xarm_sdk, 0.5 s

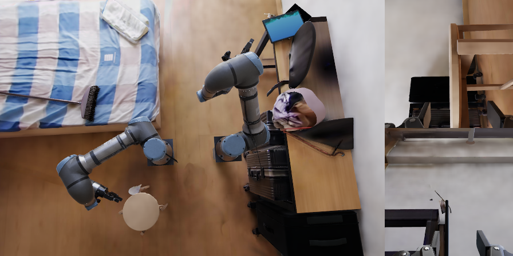R 597 -364 737, 82 -57 0, 0 1 100, 48. L -301 535 300, -48 -88 0, 0 0 -100, 70. Camera -112 16 2006, 17 -1 -99, -5 -100 0
right.set_servo_cartesian([597.4, -364.0, 737.0, 89.8, 0.3, 55.5])
right.set_gripper_position(467)
left.set_servo_cartesian([-301.2, 534.8, 299.6, -90.1, 0.0, 151.3])
left.set_gripper_position(676)

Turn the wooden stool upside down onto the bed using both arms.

right.set_servo_cartesian([597.2, -363.9, 737.7, 89.8, 0.3, 55.4])
left.set_servo_cartesian([-327.1, 496.5, 301.4, -89.9, 0.0, 152.3])
left.set_gripper_position(548)
